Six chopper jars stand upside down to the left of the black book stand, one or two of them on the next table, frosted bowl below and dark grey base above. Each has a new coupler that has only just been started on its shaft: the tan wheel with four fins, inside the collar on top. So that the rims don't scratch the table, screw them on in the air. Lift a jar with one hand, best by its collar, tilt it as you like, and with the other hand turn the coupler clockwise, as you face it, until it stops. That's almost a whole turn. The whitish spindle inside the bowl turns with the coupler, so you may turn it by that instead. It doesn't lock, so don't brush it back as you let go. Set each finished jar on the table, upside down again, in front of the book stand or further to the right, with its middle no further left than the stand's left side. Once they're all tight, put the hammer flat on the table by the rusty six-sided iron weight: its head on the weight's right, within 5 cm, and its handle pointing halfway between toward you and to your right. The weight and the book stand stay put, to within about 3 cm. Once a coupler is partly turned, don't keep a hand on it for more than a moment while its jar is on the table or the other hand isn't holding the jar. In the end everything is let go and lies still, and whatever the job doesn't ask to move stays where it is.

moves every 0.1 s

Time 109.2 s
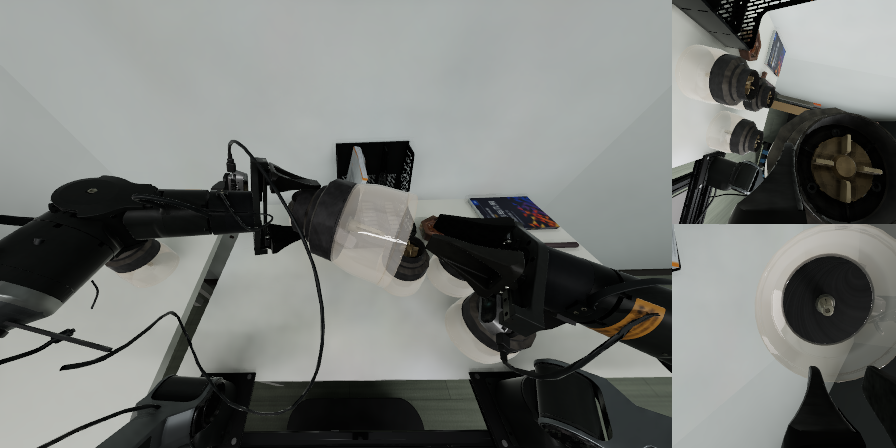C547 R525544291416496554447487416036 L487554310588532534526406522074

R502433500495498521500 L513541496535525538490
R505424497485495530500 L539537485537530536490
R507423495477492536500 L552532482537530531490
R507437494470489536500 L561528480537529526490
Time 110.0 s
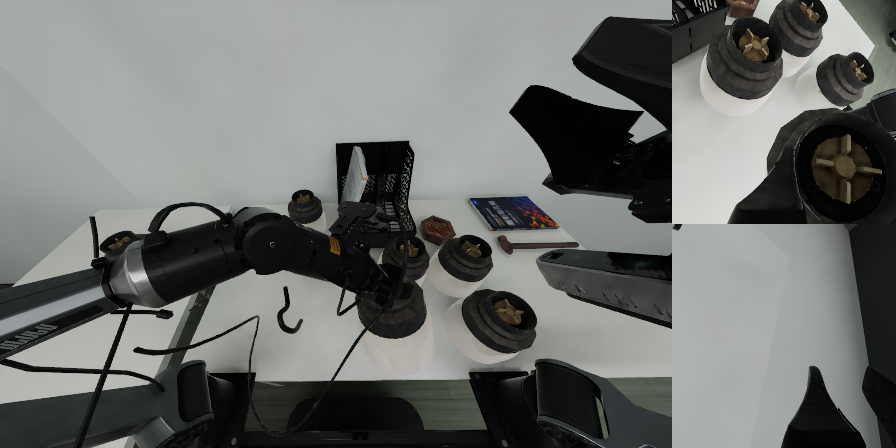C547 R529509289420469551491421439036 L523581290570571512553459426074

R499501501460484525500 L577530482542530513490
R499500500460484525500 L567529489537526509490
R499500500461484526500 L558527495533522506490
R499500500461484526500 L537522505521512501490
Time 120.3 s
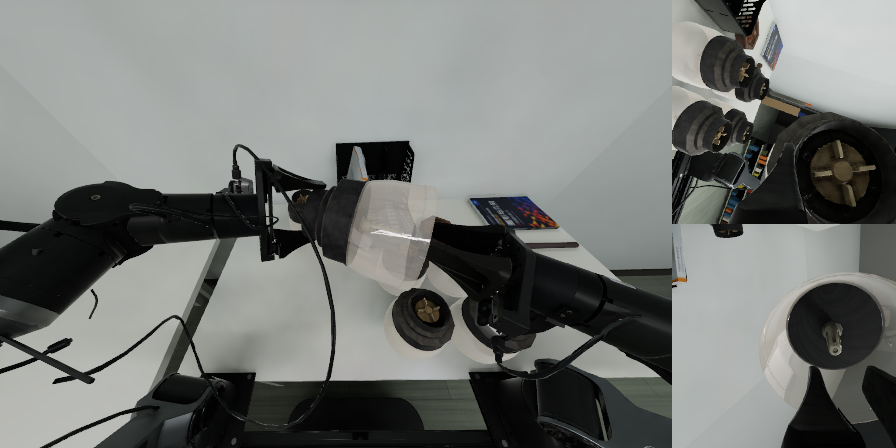C547 R525551291416501554447487416036 L491552307590526534514407535074

L501494498
L501496498
L500498498
L500499498
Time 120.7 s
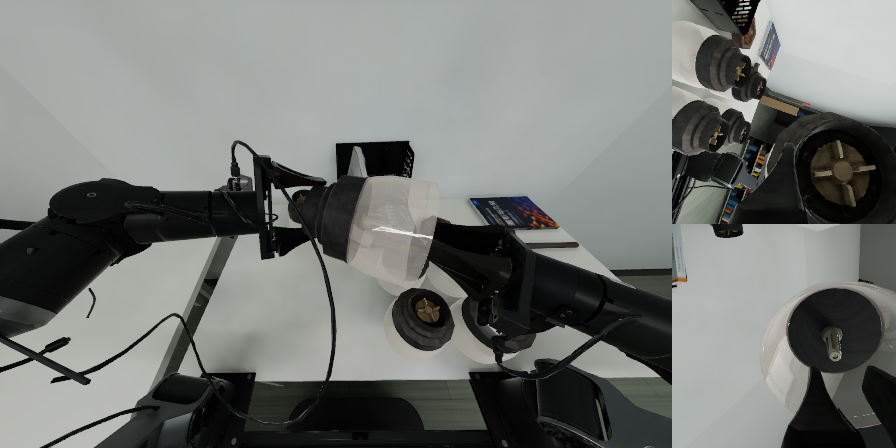C547 R525551291416501554447487416036 L491550307590526534513407534074

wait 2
R500500500500500500510 L503500499501501500490
R500500500500500500510 L507500500501503500490
R500500500500500500505 L517501499500507500490
L526502501500511500490
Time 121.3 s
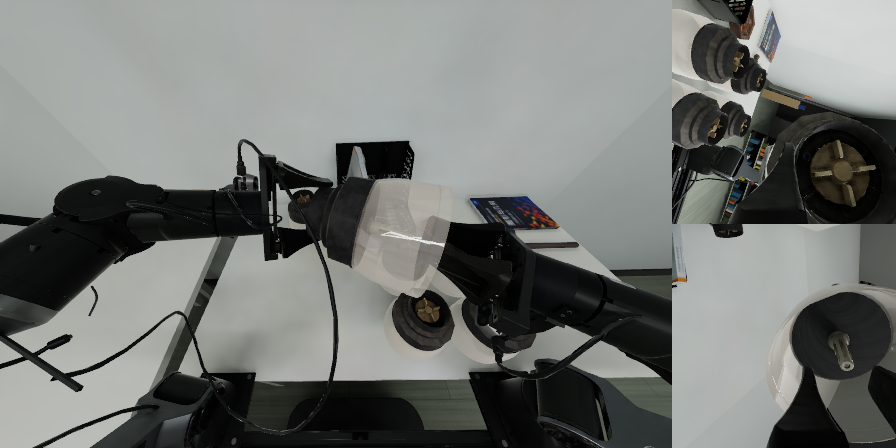C547 R525551291416501554447487416045 L494550305593525528515407533074

L531504503500512500490
L532505506500512501490
R500500500500500500489 L524504507500509501490
R500500500500500500489 L517504506500506500490
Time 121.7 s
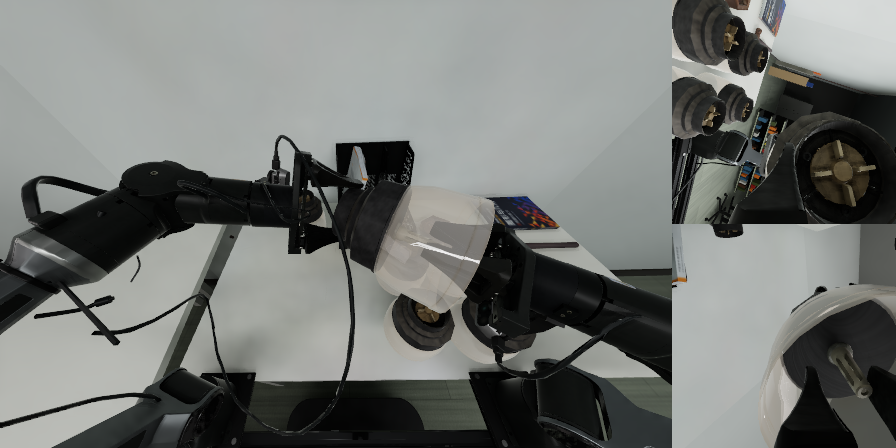C547 R525551291416501554447487416040 L503550305595525516520407531074

R500500500500500500460 L509503505
R500500500500500500465 L505503504
R501500500500500500481 L503503503
R501500500500500500488 L502503502
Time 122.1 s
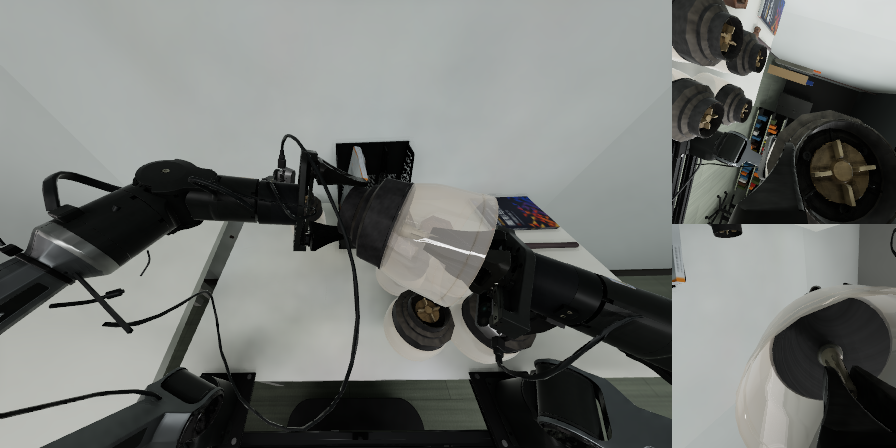C547 R525551291415501553447487416013 L505550306596525515520407531074

R501500500500500500488 L502503502
R501500500500500500488 L502503502
R500500500514500491490 L501502502
R500500500527500483490 L501502501
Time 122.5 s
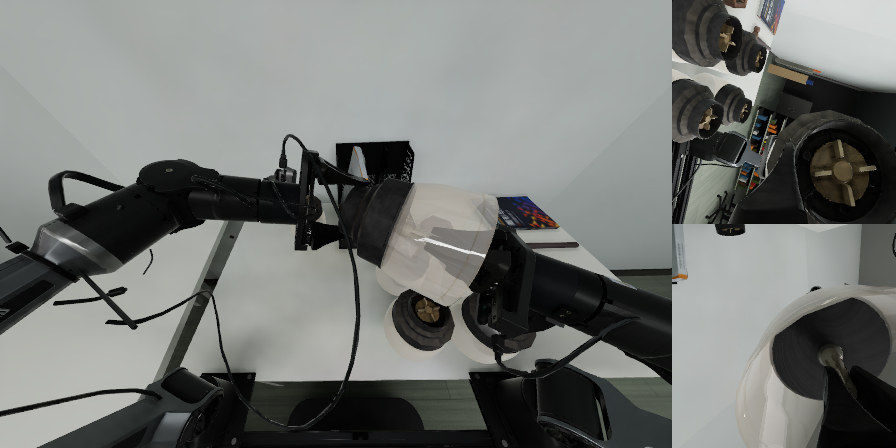C547 R525551291416501554446494416013 L505551307596525514519407531074

R500500500554500466490
R499500499575500452490
R499500499596500438490
R499500499608500430490
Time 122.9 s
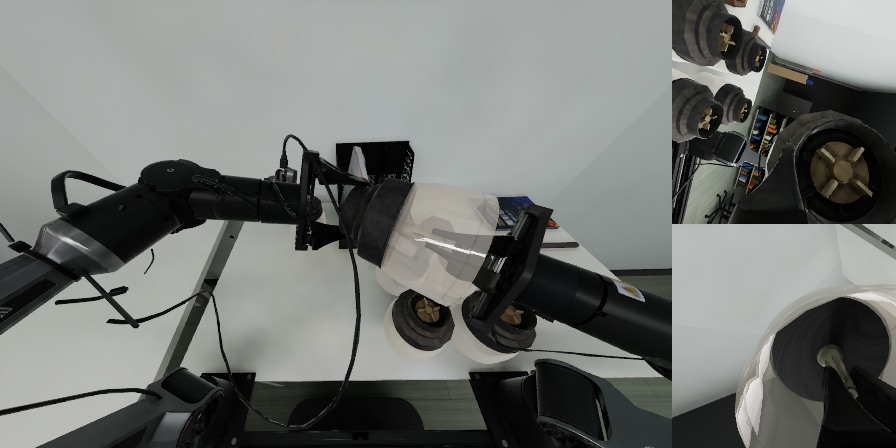C547 R526550292417500556467581451013 L506551307596525514519407531074

R498501498614500426490
R497501497616500424490
R497503497616500423490
R497504497617501423490
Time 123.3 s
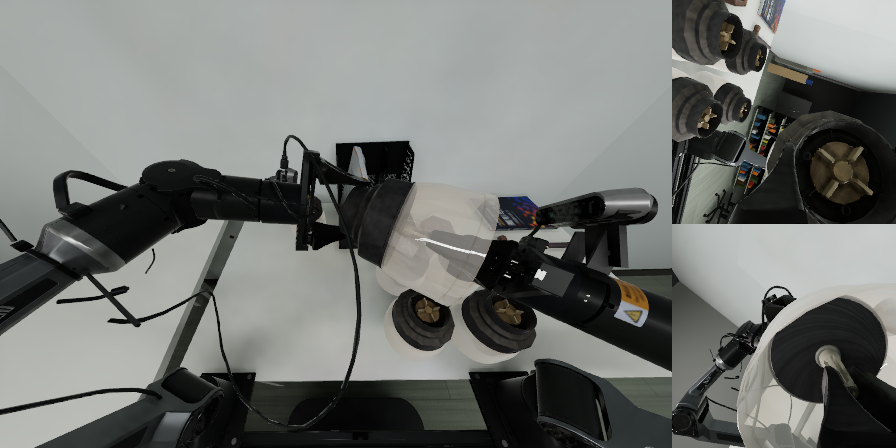C547 R525549291417498556535575556013 L506551307596525514519407532074

R497505497617501422490
R498505498617501423490
R498505499617502423490
R499504500616502424490
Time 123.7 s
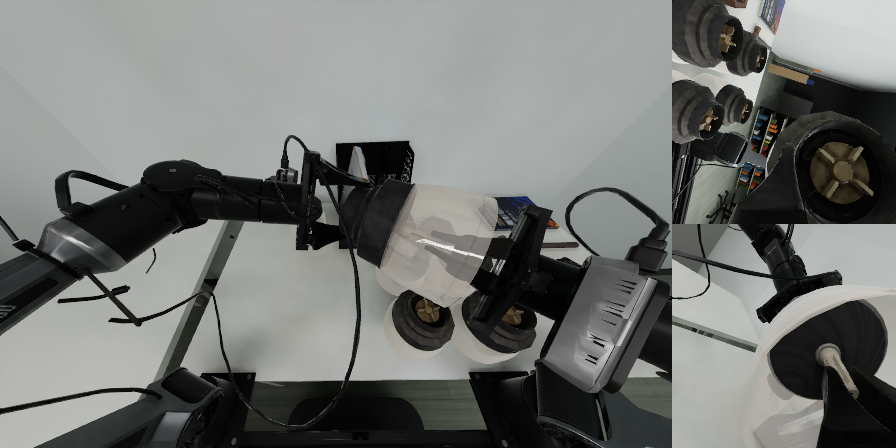C547 R524550290415498553533419549013 L506551307596525514520407531074

R500503501612502427490
R500502501607502430490
R500502501592501440490
R500501501578501449490
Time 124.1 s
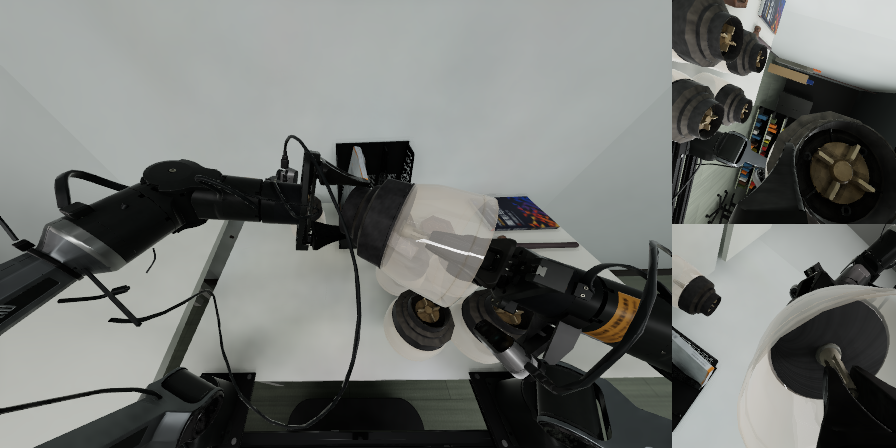C547 R525551290415500553464427442013 L506551307596525514520407531074

R500500502559501462490
R500499502546501471490
R500499501532501480490
R500498501524501485490
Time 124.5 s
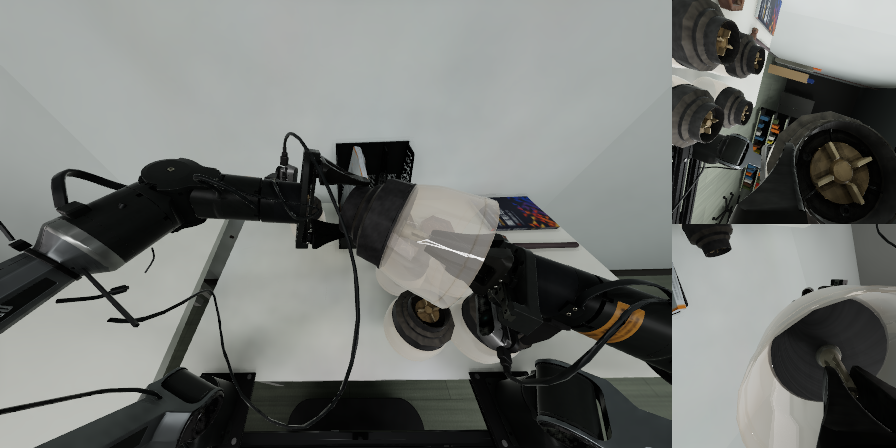C547 R525551290415501553450470419013 L506550307596525514520406526074

R500498501519501488524 L499502500496499500490
R500498501516501490524 L499503500495499500490
R500498501510500494517 L500502500496499500490
R500497501504500498500
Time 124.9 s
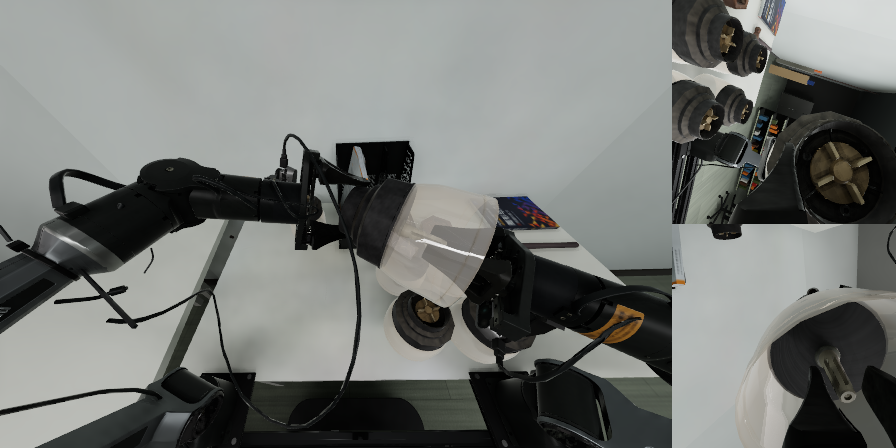C547 R525551291415501553447487416035 L506551307596525514520407531074

R499497501
R499498499
R499498500
R499498500
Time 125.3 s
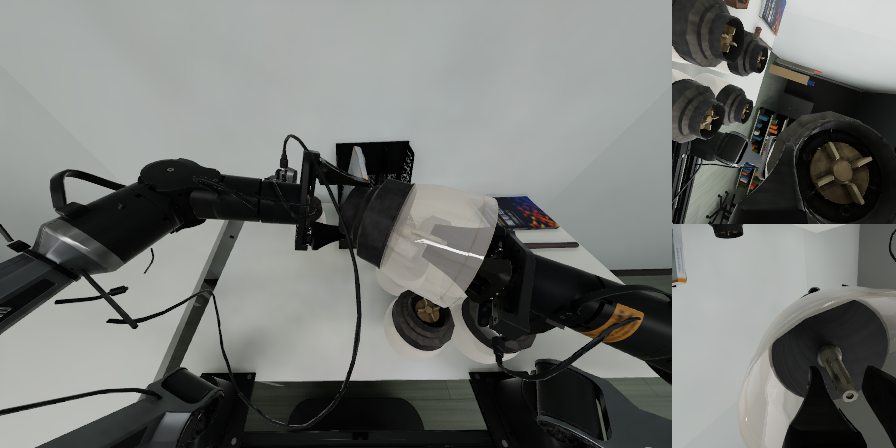C547 R525551291415501553447488416035 L506551307596526514520407531074

R499498500
hold
hold
hold
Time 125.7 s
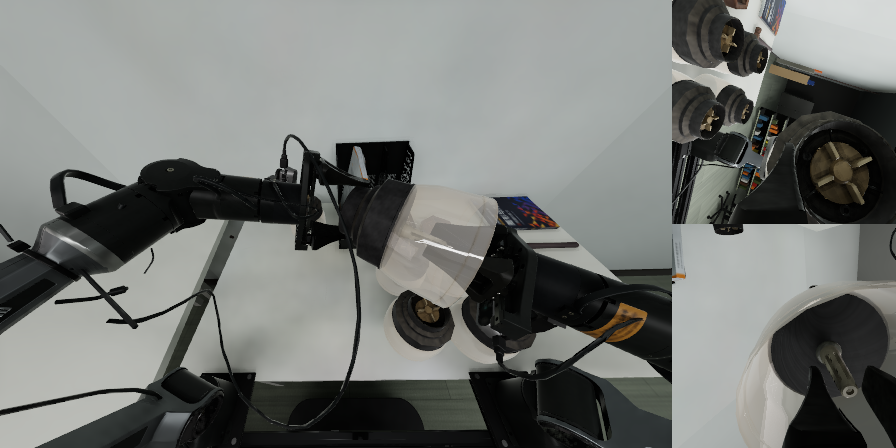C547 R525551291415501553447489416035 L506551307596526514520407531074

hold
L491500501500497500490
L481500502500493500490
L463499502500486500490
L449497500500481499490
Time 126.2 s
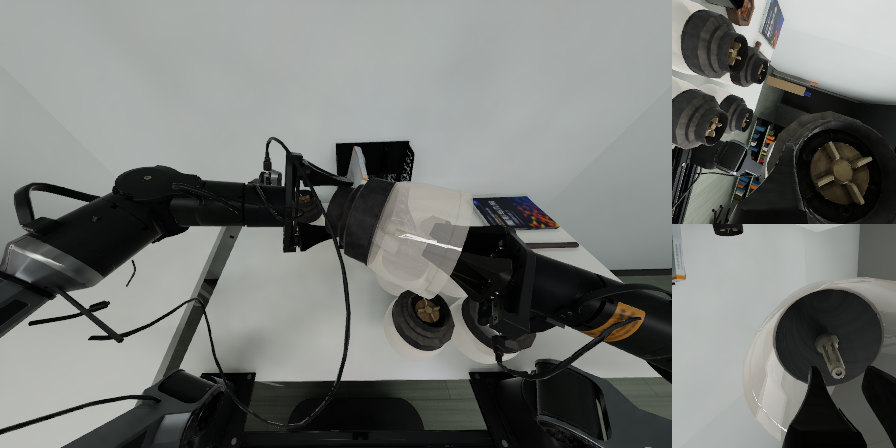C547 R525551291415501553447488416035 L498551308594525524517407532074

L452509510511490513490
L461522521522501527490
R500500500491501506500 L481533527531510538490
R500500500482501512500 L497538528534515542490
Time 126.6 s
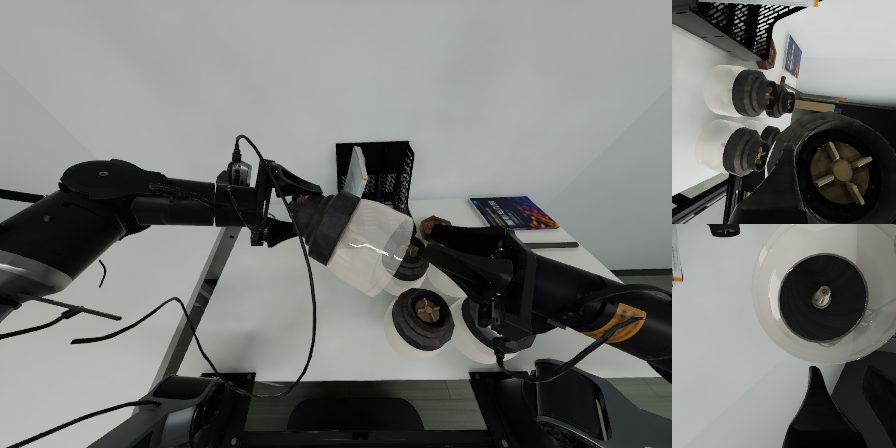C547 R525551290415501552448484416035 L487558313585543531543410509074

R500500501465501522500 L511539526534517542490
R501500502453501530500 L517537527535517540490
R501501502445501535500 L521536527536518538490
R501501502443501536500 L524536528537518536490
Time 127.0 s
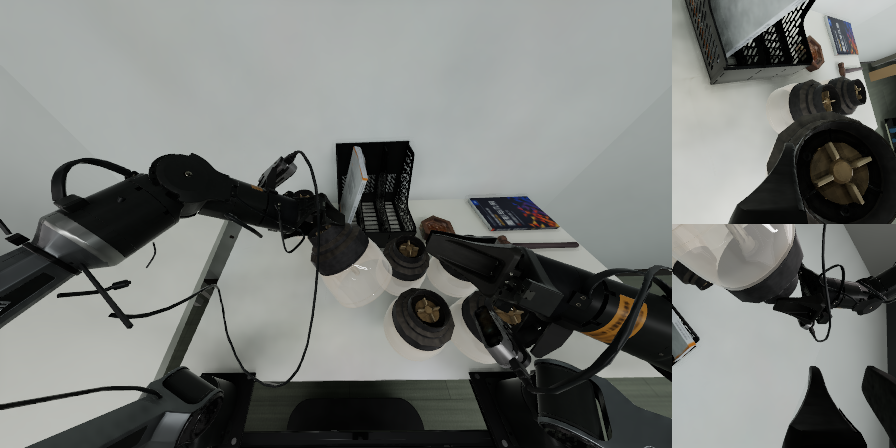C547 R524551290415500552459439433035 L492571317570565531572436472074

R501501502442501536500 L527538528538520535490
R501501501442501537500 L530539528539521534490
R501501501442501537500 L528542526536520529490
R501501501442501537500 L527544524532519524490
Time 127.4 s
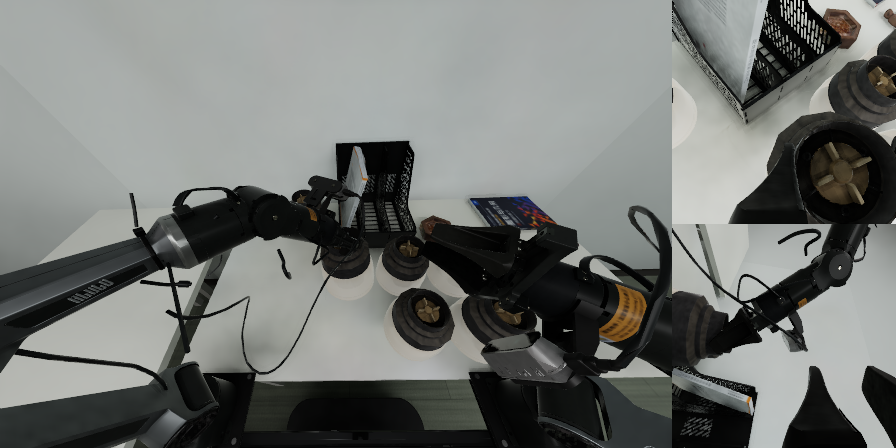C547 R524551290415499552498400495035 L503589323550576542574488434074

R501501502441501537500 L517537520520510513490
R501501502441500537500 L510529517511503503490
R501501502441500537500 L507519513506499498490
R501501501442500536500 L507513511505499496490
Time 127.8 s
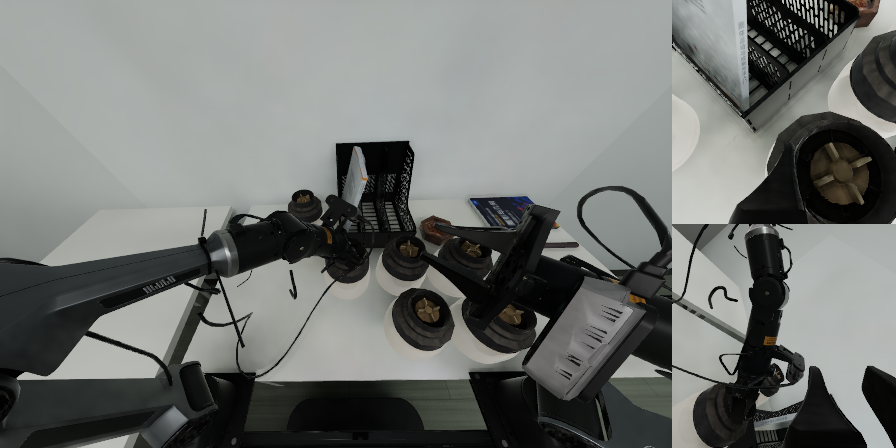C547 R524550289415498553532419549035 L505601325546576546571499430074

R501502501442500536500 L505505510505500497527
R501502501442500536500 L503504507504501499527
R501501501442500537500 L501505505503501501518
R501501501442500537500 L499507503
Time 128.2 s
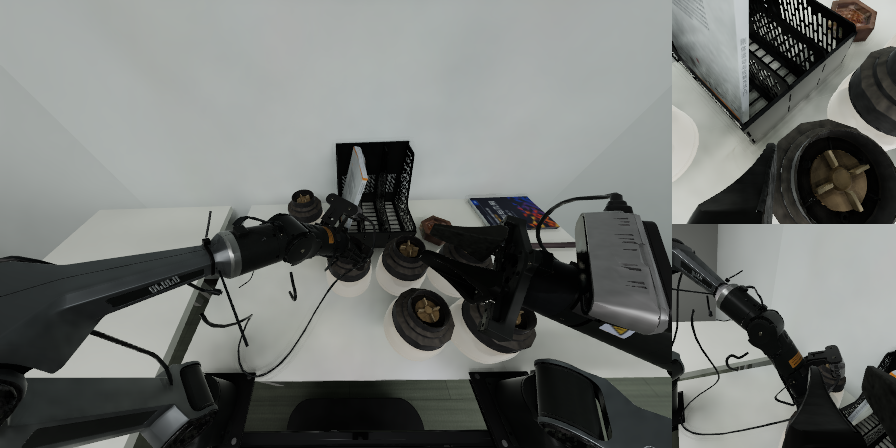C547 R524550290416499554554492584035 L507600327549572549572498431099

R501501501442500537500 L496501500
R501501501442500537500 L494494497501501503500
R501501501443500536500 L484480498500499502500
R501501501443500536500 L474466499500496502500
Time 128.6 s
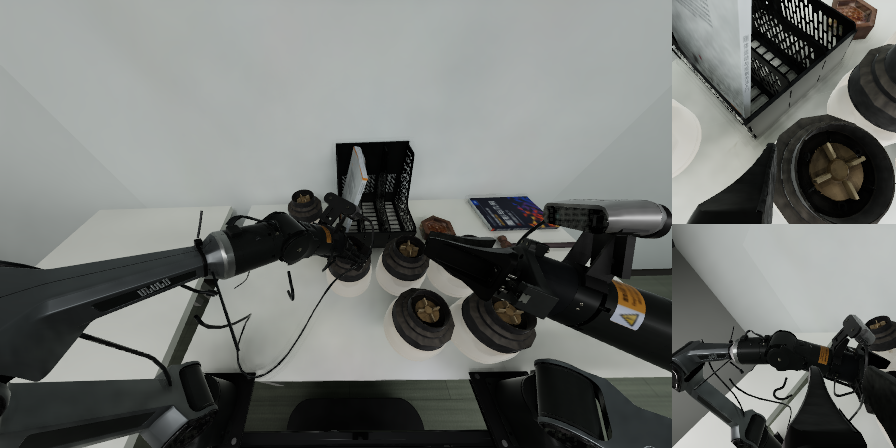C547 R524549290416499555541564564035 L505597326548573549573498431099

R501501501443500536500 L456465519501490503500
R501501501443500536500 L441472537501485504500
R501501501443500537500 L434485551501483505500
R501501501443500536500 L435493556501482505500
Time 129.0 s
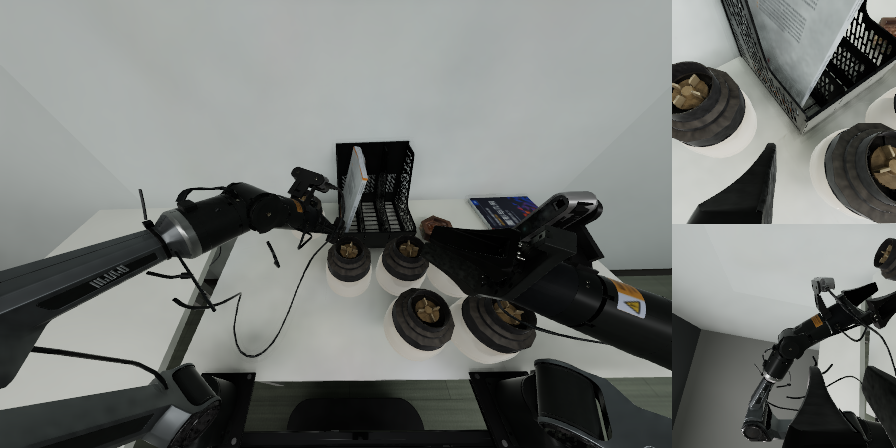C547 R525549290416500555506600508035 L487588339537573557584500445099

R501501501444500536500 L441499562501482504500
R501501501444500536500 L447505567500482504500
R501501501443500536500 L457507567500483502500
R501501501443500537500 L465507566500484500500
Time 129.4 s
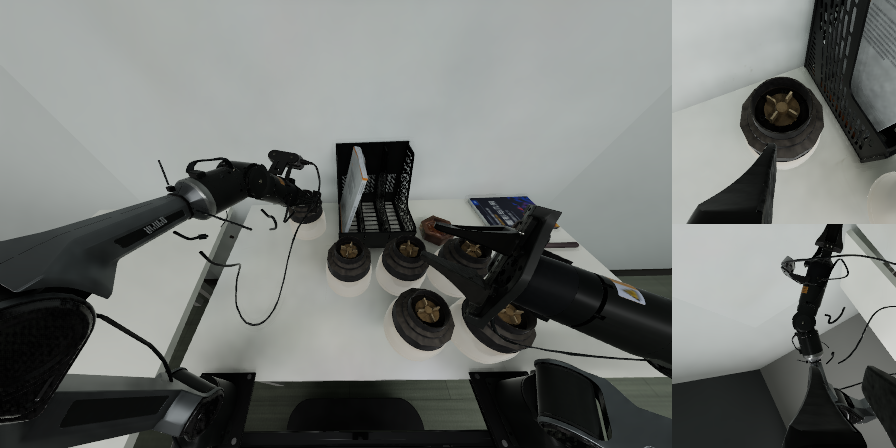C547 R525550291416501554467578447035 L471588361524573564593500464099

R500501500453500531500 L476505551500488500500
R500501500462500525500 L483504537501491500500
R501501501478501514500 L490503519500495501500
R501502502489501507500 L493502509
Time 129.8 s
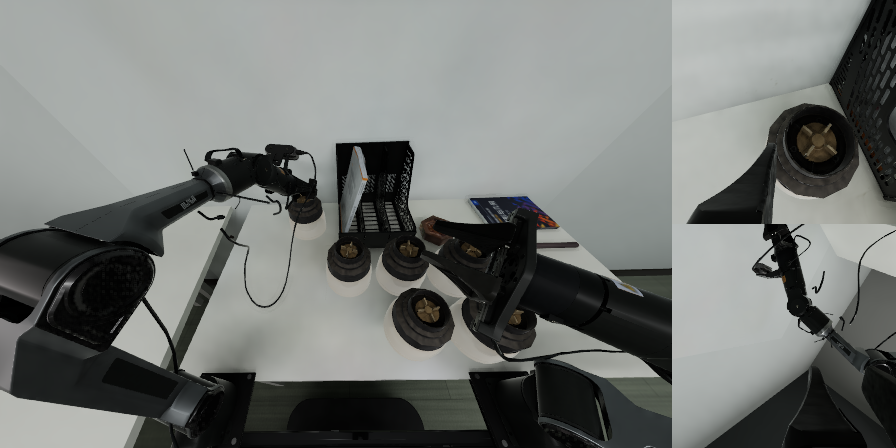C547 R525550291416501554452542423035 L467589372520573566596498474099

R501502502496501502500 L494501504
R501502502 L495502503
R501502501 L495502502
L495502502
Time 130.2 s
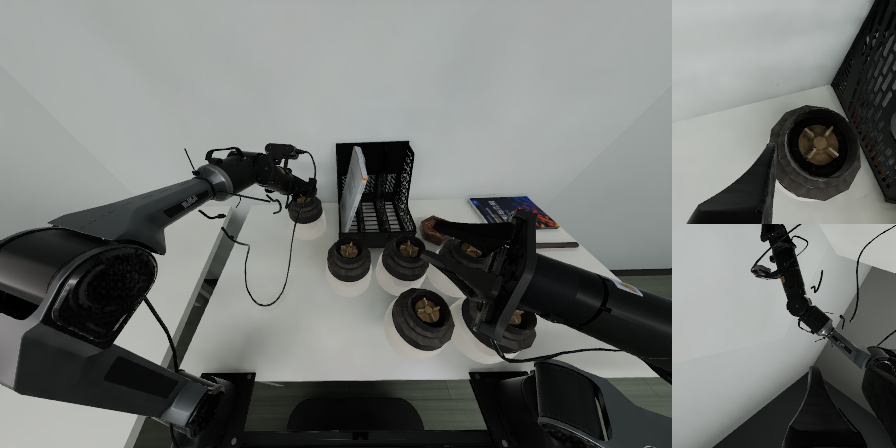C547 R525550291416501554451540423035 L467589373519573566597499474099

L496502501
L497501501
hold
hold
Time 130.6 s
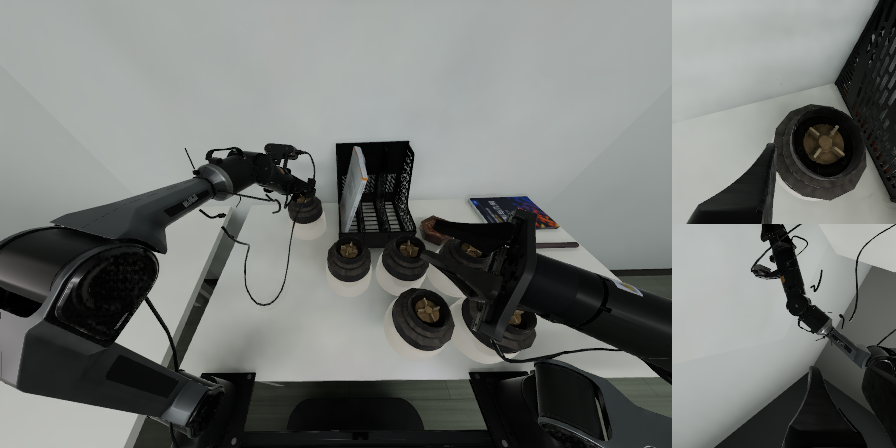C547 R525550291416501554451540423035 L466590373518573566597500474099

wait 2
L501509504
L502517508
L504528515
L505536519
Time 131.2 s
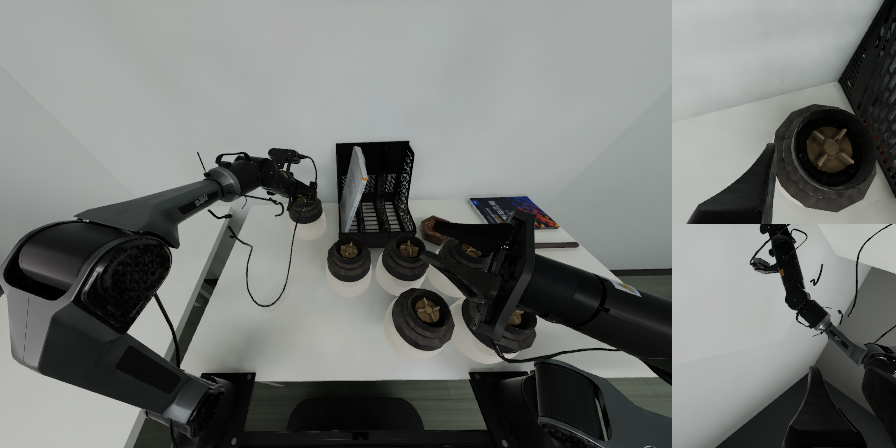C547 R525550291416501554451540423035 L467596376517574565597500474099

L505532516502501500491
L504525512501501500491
L502513506501501500463
L501505503501500500467
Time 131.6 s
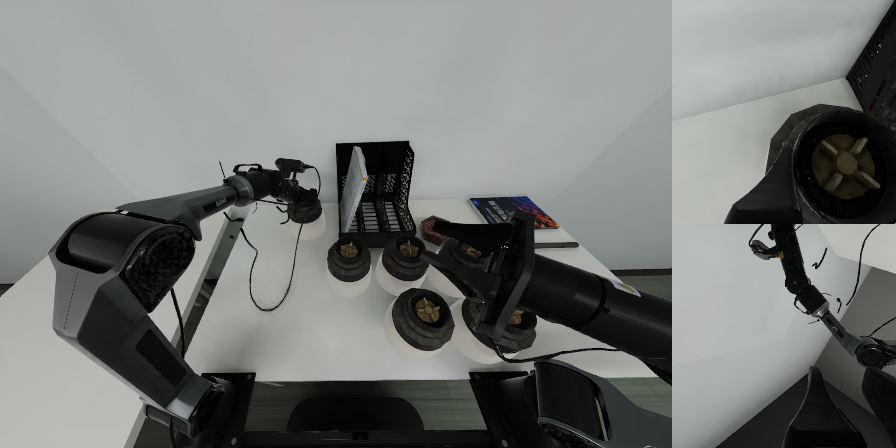C547 R525550291416501554451540423035 L468603379517574565597500474077

L500501501502500500482
L500501501502501500484
L501501501501501500484
L501501501501501500484
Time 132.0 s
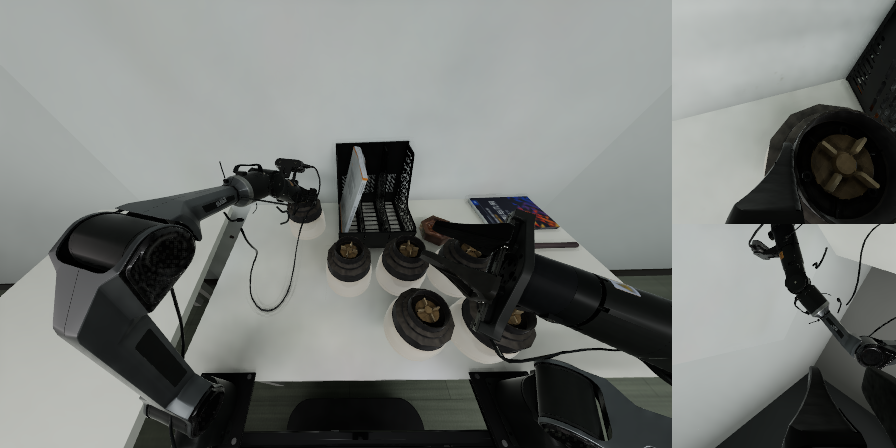C547 R525550291416501554451540423035 L468603380518574565597500474076

R500500500496500503500 L500489501
R500500500492500505500 L500477501
R500500500484500511500 L499456487497500497490
R500500500478500515500 L499435473494500494490
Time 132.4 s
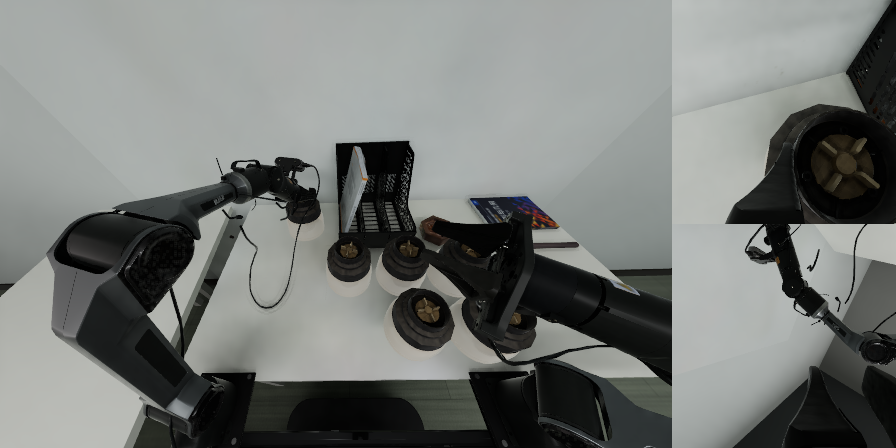C547 R525551291416501554448529419035 L467601377517578560597499474076

R500500500474500517500 L499424452490500487490
R500500499473499517500 L499419438489500481490
R499499499477499515500 L501425428487499476490
R499499498482499512500 L503433424485498473490
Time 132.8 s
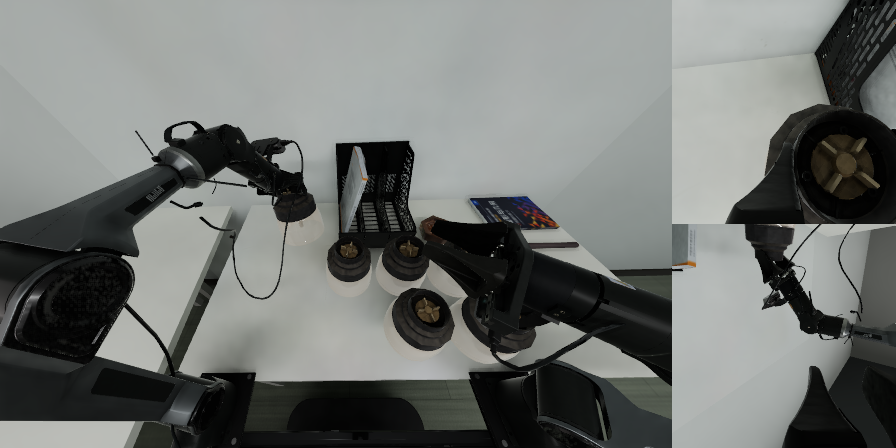C547 R526551292417501556444497417035 L464581358530583547595477479076

R498499496489498508500 L512436424485496467490
R498499497495498504500 L520438424486493461490
R498499497498498502500 L532443427486489455490
R498499497 L540449430486486451490
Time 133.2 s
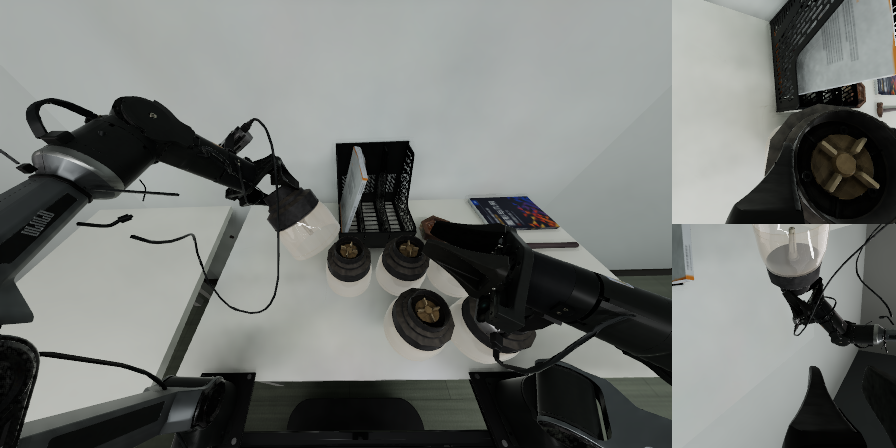C547 R526551292417501556445488417035 L469565335557572539579439497076

R498499496 L546455434483487450490
R498499496 L548459437482490450490
R498499497 L546462442481493453490
R499499497 L543464446481496456490
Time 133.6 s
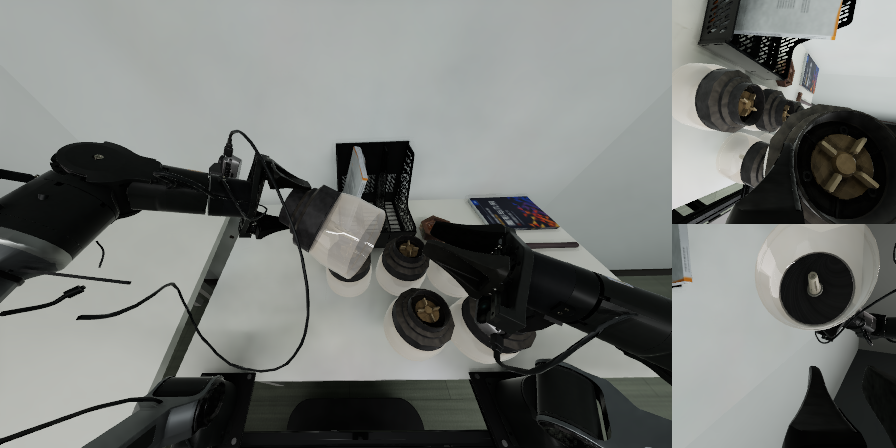C547 R526551292416501555445487417035 L482558316581546536540411523076

R499499498 L534469459486498465490
L527474469490500473490
L517478482496500483490
L510481489499501490490
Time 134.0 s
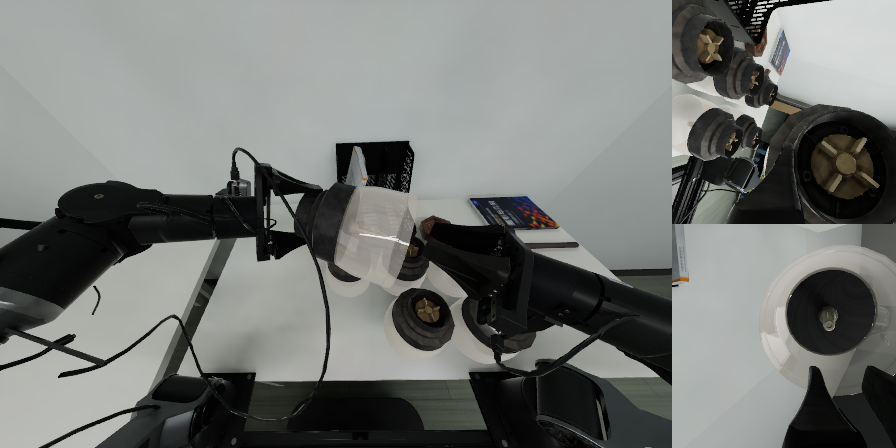C547 R525551291416501554446488417035 L489555309589531535518408534076

L506482492500501493490
L505483492501502494490
L505483492501502494490
L505483492501502494490
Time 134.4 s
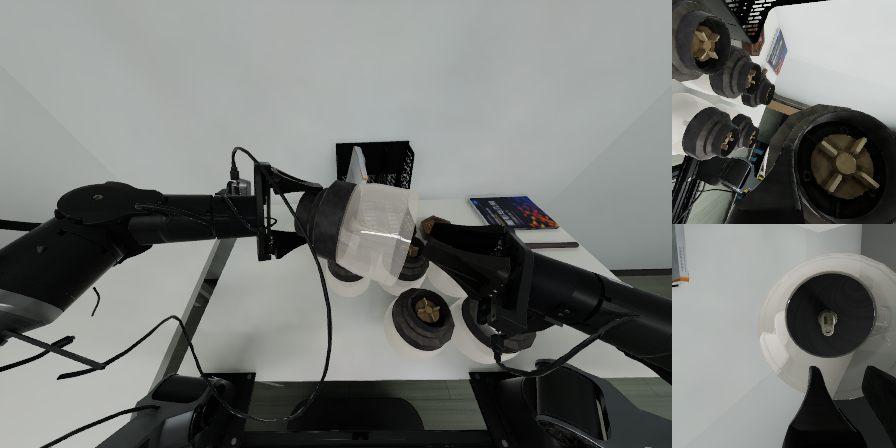C547 R525551291416501554446488417035 L489554308589529535516408534076

L505485493501502495490
L504489494501502497490
L502493496
L501496498
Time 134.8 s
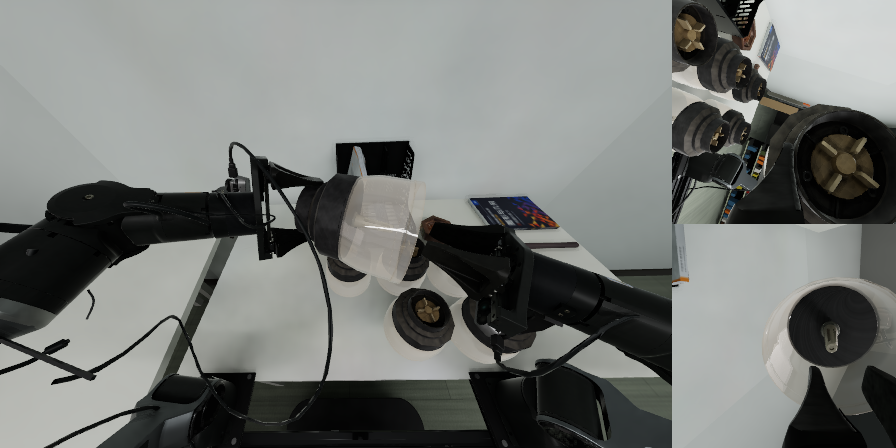C547 R525551291416501554446488417035 L490551307590525535513407534076

L501498499
hold
hold
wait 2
R500500500500500500511 L504501499500502500490
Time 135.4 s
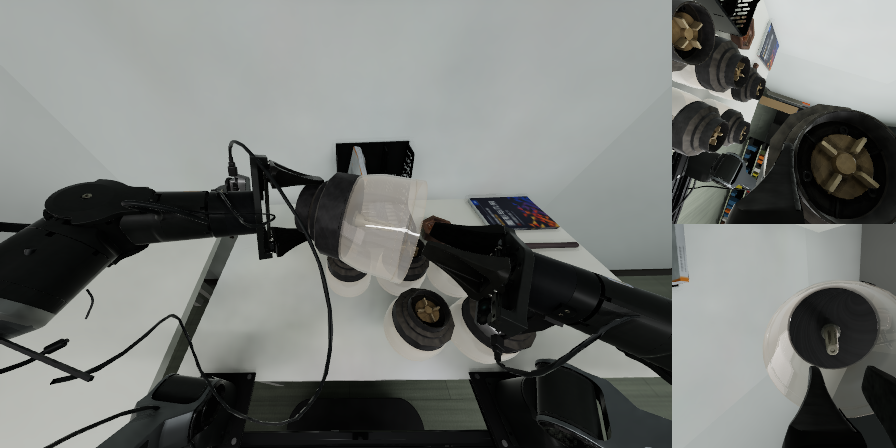C547 R525551291416501554446488417038 L490550307591525534513407533076

R500500500500500500511 L508501499500503500490
R500500500500500500505 L520501498499507500490
L530503499499511500490
L535504501498512500490
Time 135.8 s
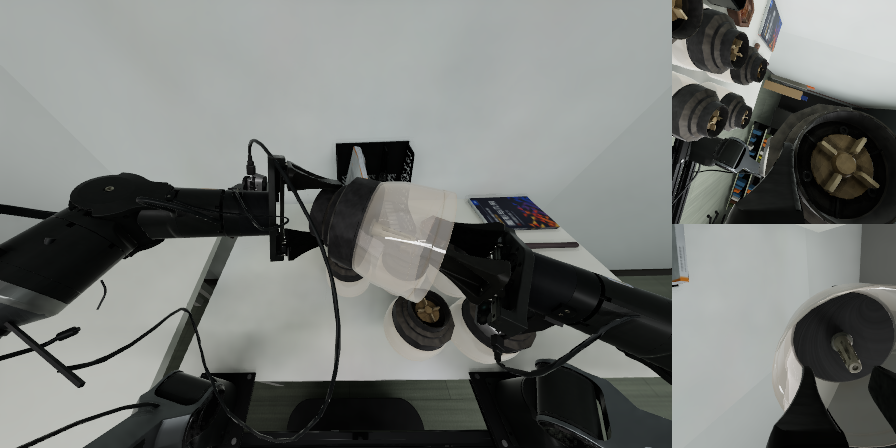C547 R525551291416501554446488417045 L498550304594525523517407532076

L536505503499512500490
R500500500500500500489 L527504505500508500490
R500500500500500500489 L519503506500505500490
R500500500500501500460 L509503507
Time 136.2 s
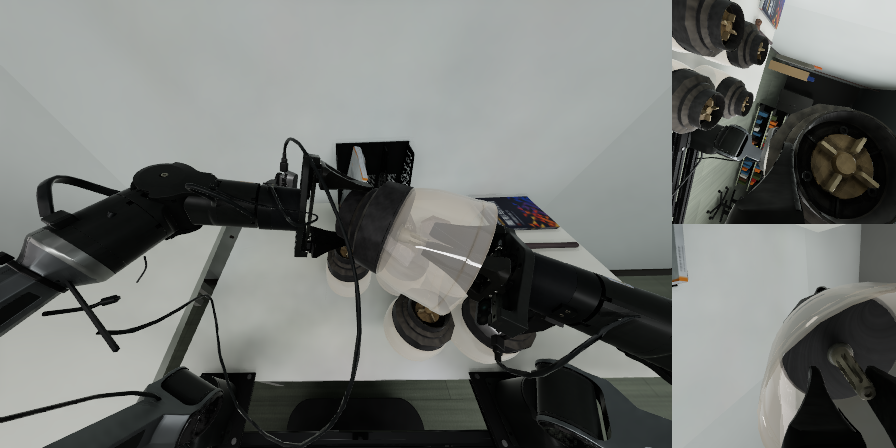C547 R525551291415501553447488416027 L506550303596525512520407531076

R500500501500501500465 L505503506
R501500503500502500481 L502503504
R502500504500502500488 L502502504
R502500504500502500488 L502502503
